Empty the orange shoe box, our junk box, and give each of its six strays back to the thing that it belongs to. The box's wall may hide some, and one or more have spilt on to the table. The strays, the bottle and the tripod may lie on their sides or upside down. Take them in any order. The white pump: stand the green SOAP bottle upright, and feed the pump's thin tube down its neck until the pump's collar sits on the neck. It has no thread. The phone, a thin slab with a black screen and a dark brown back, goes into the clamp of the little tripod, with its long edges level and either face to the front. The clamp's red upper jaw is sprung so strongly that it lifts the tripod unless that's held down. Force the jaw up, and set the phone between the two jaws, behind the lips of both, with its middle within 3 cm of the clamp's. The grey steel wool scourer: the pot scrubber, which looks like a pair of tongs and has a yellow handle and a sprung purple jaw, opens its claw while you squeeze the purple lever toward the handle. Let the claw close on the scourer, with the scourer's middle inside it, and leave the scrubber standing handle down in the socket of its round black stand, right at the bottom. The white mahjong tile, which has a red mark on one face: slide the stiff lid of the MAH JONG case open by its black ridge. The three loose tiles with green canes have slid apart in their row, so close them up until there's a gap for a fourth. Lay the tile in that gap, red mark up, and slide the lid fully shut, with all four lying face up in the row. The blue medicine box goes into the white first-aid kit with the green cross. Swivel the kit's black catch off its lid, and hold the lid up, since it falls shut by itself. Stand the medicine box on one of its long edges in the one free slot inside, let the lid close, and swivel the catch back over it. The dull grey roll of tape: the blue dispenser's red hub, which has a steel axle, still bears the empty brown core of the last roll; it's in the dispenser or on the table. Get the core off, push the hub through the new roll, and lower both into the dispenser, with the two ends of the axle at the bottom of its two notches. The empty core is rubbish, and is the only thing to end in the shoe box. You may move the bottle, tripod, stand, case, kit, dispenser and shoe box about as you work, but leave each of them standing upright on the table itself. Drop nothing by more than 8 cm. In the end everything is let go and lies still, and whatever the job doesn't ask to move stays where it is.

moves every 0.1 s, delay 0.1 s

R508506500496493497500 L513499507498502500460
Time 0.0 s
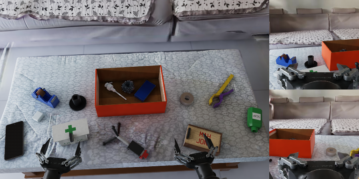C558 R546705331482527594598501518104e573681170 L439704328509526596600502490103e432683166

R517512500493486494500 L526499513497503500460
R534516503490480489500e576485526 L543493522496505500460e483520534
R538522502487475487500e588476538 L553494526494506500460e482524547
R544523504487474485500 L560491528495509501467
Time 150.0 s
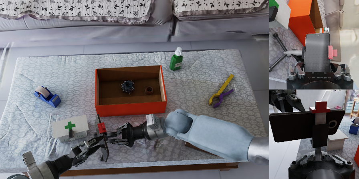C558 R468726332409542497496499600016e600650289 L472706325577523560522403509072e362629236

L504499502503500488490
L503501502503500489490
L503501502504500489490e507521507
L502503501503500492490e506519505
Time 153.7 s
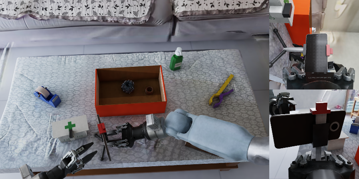C558 R468727332409542496496500600035e600649289 L467707320579499561498400501088e363636237

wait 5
R513493500 L495494507501501505488
R526488500 L489488515502503509488
R544486507503498494500 L483476527504504513491
R552487509506495489500 L480471533505505516500
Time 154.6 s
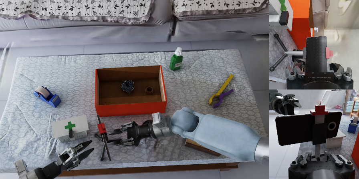C558 R475724333410544496495499600035e604646287 L463706323581507558508400502077e362632235

R555488514508494485537 L482469536507505517500
R555492513508493483537e518476491 L486472536507505517500
R554491513508493483527e515480491 L493478536506505516500
R553490516508494484509 L496480539506505516500
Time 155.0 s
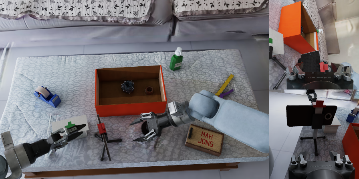C558 R498721338422562493484490598067e612635284 L456697335581525553532406495076e361625232

R553490515508493484500 L504487540506505517500
R554492515508493483500 L512488541506506517500
R556495517508494483500 L516492539506506517500
R555496518508494483500 L517493541506506517500e512509535
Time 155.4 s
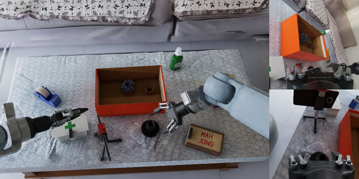C558 R519717345440579495471484594071e616626282 L456695350576543549555417487076e362625240

R555498520508494483500e504491497 L519495540505506516500e515509538
R553499522507493483500e502495498 L519495540506505516500
R551499524507494484500 L520501537505506517500
R552500526508494484500 L523503536505506516500
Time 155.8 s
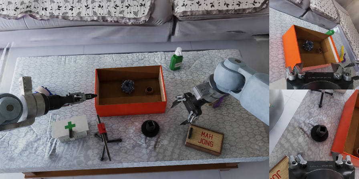C558 R541717354461592500457482588071e617621281 L461696365567559546573435477076e368627255

R552502525508494483500 L525509534505506516500
R553504524508494483500 L526516530505506517500
R551503524508493483500 L530523527505506517500e535491546
R552502524507493483500 L532529524504506517500e540489545
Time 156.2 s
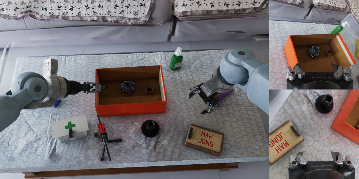C558 R562717365484598510444483581071e617618283 L469701378554571545584456468076e378627272

R551502524507493483500e499502501 L532533522504506518500
R552502524508494483500e500505499 L533533523505506518500
R548508525507494484500 L534534522505506517500
R548511527507494484500 L534536521504505517500e559498536
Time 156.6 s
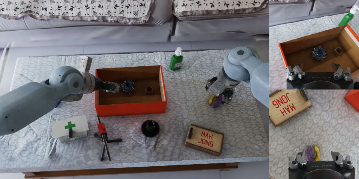C558 R583718377507597521432489573071e615618284 L480715388538580546589481459076e395625289

R544521531507494484500 L527530516503504514500e552494528
R540528534507494484500 L520519514503504511500
R530527527504495487500 L508508510502501506500
R523521519503497490500 L506502504
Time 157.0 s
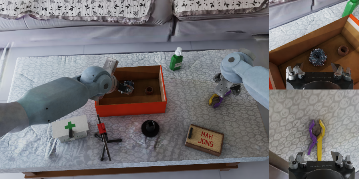C558 R599725391525591534424497565071e611620288 L488725394526584547589499454076e411625299

R513510510502499495500 L504500500e506490503
R506506501 L506499499e506490503
R503502500 L506497500
L507498500
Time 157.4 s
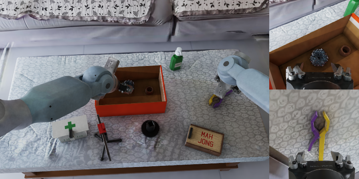C558 R603728395530588536423500564071e608623291 L488726395524585547589500455076e413623300

R500502499 L507499499
R500502499 L507499499
R500502499 L507499499
L507498499
L507498499
L504499500
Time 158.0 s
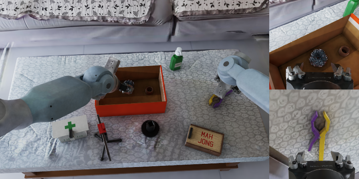C558 R603729395530588536423500564071e608623291 L488726395524585547589500454076e414623300

L504499500
L504499500
L504499500
L504499500
L503499500
hold
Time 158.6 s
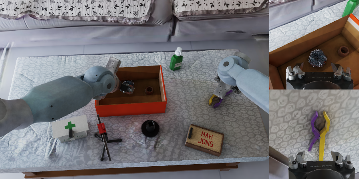C558 R603729395530588536423500564071e607623291 L489726394525585547589500454076e415623301

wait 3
R504512503 L504510506
R509525506 L507521512
R512528506 L507528513
R512524506 L504528514
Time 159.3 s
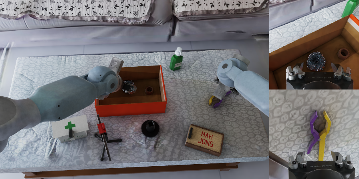C558 R604735397529588536423499563071e605626292 L492730398526584547588499453076e419626302

R508512505 L501517510
R505505502 L498509504
R502500502500500500480 L498503502500500500460e504495502
R500500501500499500480 L500502499500500500460e503494502
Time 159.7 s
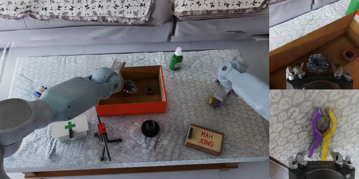C558 R607740398530588536423500564069e602629294 L493736401525584547589499454071e424630303

R500500500500500500485 L498500500500500501460
L499500500500500500460
L500501499500501500460
L499501499500500500460
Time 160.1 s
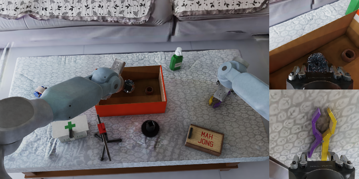C558 R607740398529588536423500563052e602629294 L493736401525584547589499454044e425629303

L499501500500500500460
R499499501500500500490
R498499502500500500490
R497499503500500500483
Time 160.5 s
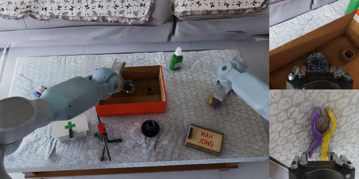C558 R606740398530588536423500563048e602630294 L493736401526584547589499454044e425629303

R496500503500500500487
R496500504500500500481
R496500504500500500485
R497500502500500500489 Le503494502
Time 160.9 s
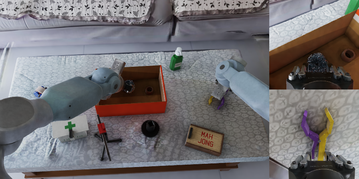C558 R605740400530588536423500563031e600630295 L493736401526584547589499453044e425628303

R498500502500500500494 Le504493502
R498500501500500500473
R498500501500500500473
R499500500500500500475
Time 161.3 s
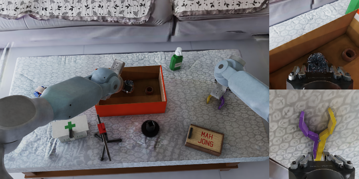C558 R604740400530588536423500563025e600630296 L493736401525584547589499454044e426627304

R499500500500500500475
R499500500500500500475
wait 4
R499486500
R499473500
R487460496503507508490
R473458489505513515490
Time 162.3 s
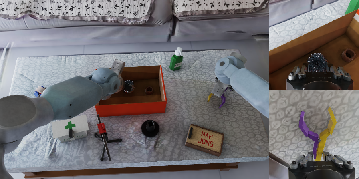C558 R603734399529589535424499565025e603627294 L493736401526584547589499454044e426627304

R462462485506515519490
R456466482506517521490
R456468480506518522490 L500486499
R456467480507518521490 L500471499
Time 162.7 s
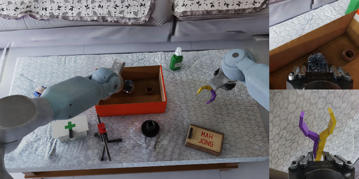C558 R589720391513592536447476581025e613622286 L493736400525584547589499453044e425626304

R456467480507518521490e522506472 L501455494500505500490
R454468479506518522490e520509472 L501448487500510500490
R456470478506518522490 L505451478500515500490
R457469479506518521490 L507458472500518501490
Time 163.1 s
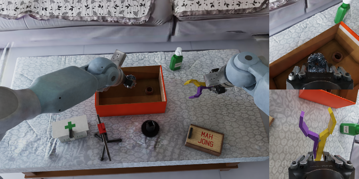C558 R572707383495590542483458589025e622624275 L496719396530585544583499444044e420614303

R455476477506518522490 L506465469499519501490e489458492
R454482477507518522490 L506467470499518501490e494458492
R455495475506519522490 L503473472500518502490
R454502474506519522490 L505477471500518501490
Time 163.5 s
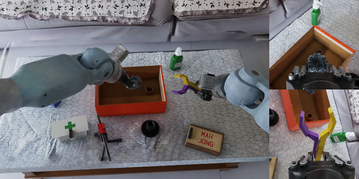C558 R554699374480582553523451584025e628627266 L501704384540586533565499424044e416599300

R459507473506521521490e504488494 L505482471500518500490
R456509470506522522490e502511494 L506483471499518500490e503474493
R452511468506522524490 L503488477499514501490e507476495
R450511468505520524490 L502491485501511502490
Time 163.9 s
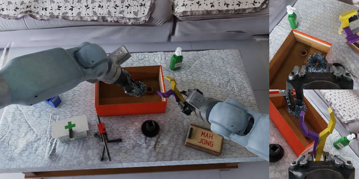C558 R538700366474569567561458567025e629626264 L504697372547586521543498410044e415591297

R450510470505519523490 L502497490500506501490
R452508473505519523490 L501500496
R461508476503514518490
R471506482502511513490 Le506493499
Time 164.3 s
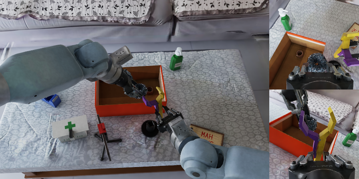C558 R519704355474555579588479543025e623641267 L505695369547586518536499407044e417587297

R487502493502506507490 Le506493499
R494501497
R502499502
R503500502
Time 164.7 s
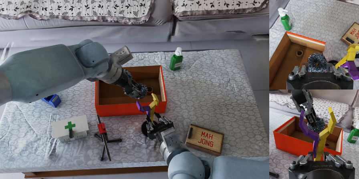C558 R513705351475552582592487537025e619648269 L505696369547587517536499407044e418585297

R503500501
R503499502
R503500502
R503500501
R503499501
R503499502
R502499502
R502500501
R502500501
R503501501
R503502502
R504503501501501500490
R505505501
R505508500
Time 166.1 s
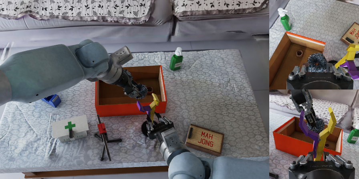C558 R513705351475551582592487537025e619648269 L505696369547587517536499407044e419585297

R504508501501501499490
R504508501 Le505495499
R502509501 Le505494499
R502507501
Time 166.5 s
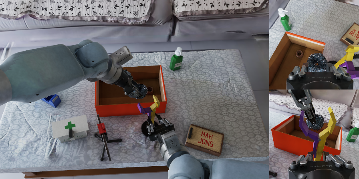C558 R514708351476551583592486536025e619649268 L505696369547586517536499407044e419585297

R501505501
R501503501
hold
hold
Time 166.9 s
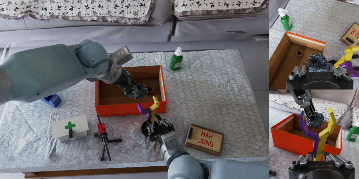C558 R514709351476551583592486536025e619650268 L505696369547587517536499407044e420584296

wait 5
R501506500
R501512500
R501517499
R500517500
R500516500 L501500494
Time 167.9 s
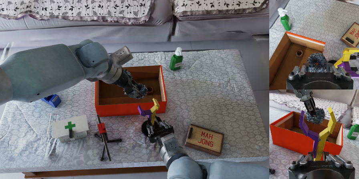C558 R515714351476550583592486535025e618651268 L505696369547587517536499407044e420584296

R500516499 L503499488
R501510499 L506499480
R500505499 L506498477
L505498478
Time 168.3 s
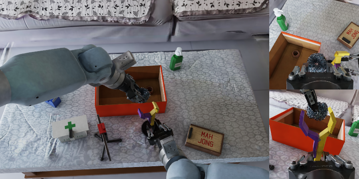C558 R515719351476551583592486536025e617653268 L508696364547587517536500407044e419582296

L504498481
L504498483
L504498483
L504498485
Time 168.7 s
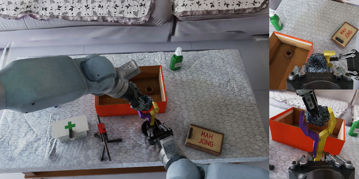C558 R515719351476551583592486535025e617653268 L510696356547587517536499407044e418580294

L503499487e500493496
L502499490e501492497
L501500492
L502500492
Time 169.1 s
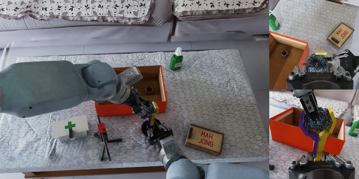C558 R515719351476551583592486536025e617653268 L512695351547586517536499407044e417578293

L502500495
L501499498
hold
R499500500500500500514
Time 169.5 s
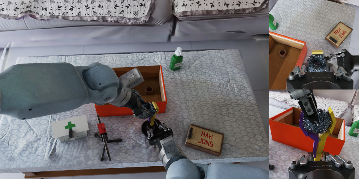C558 R515719351476551583592486536025e617653268 L512695349547587517536499407044e418578293

R497500499500500500511
R497500499500500500519
R498501499500500500511
R498501498500500500507 Le504495499
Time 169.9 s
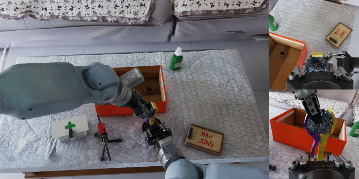C558 R513719351476550583592486536040e616654269 L513695349547586517536499407044e418577293

R497501498 Le504495499
R498501498500500500516
R499501499500500500516
R500501499499500500511
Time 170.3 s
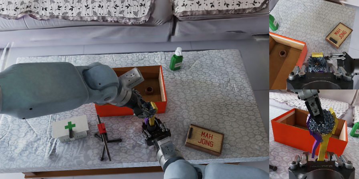C558 R512718351476550583592486536052e616654269 L513695349547586517536499407044e418576292

hold
Re500503497
Re500503497
hold
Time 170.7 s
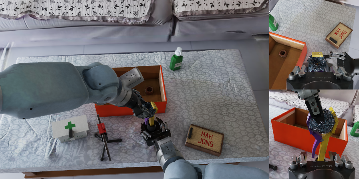C558 R512719351476551583592486536059e616655268 L513695349547586517536499407044e419576292

L500501500500500500523
L500501500500500500523
L500500500500500500520
L501500500500500500506
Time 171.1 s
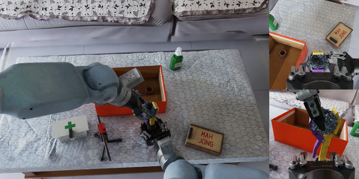C558 R512719350476551583592486536059e616655268 L512695349547587517536499407062e419576292

hold
hold
hold
hold
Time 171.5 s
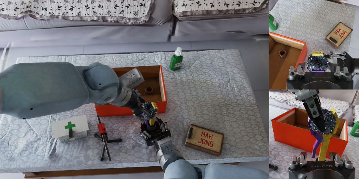C558 R512719350476551583592486536059e616654268 L512695349547587517536499407065e418576292

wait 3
R504492485 L495489498
R508483471 L489478496
R507470464 L485470497
R505461465 L485469498
R501473479 L486465497
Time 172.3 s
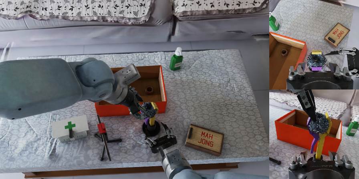C558 R517711340477551583592486535059e621651263 L509688347547587517536499407065e415571288

R497488494e502502494 L486460497
Re499505497 L492473499e495482484
L497489501e500490492
L497501500
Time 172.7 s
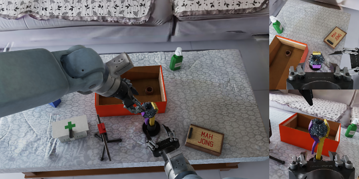C558 R517706337476551583592486536059e623650261 L505676347547586518536499407065e412565282

hold
hold
hold
hold
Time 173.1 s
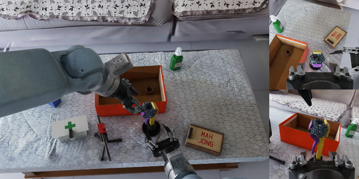C558 R517706337476551583592486536059e623650261 L505676347547587517536499407065e412564281

hold
hold
hold
hold
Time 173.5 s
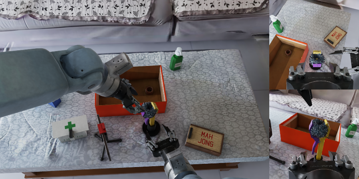C558 R516706337476551583592486536059e623650261 L505676347547587517536499407065e412564281

hold
hold
hold
hold
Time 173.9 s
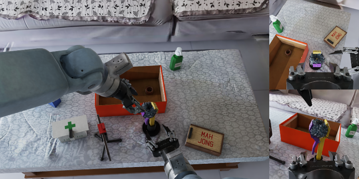C558 R516706337476551583592486536059e623650261 L505676347547587517536499407065e412564281

done
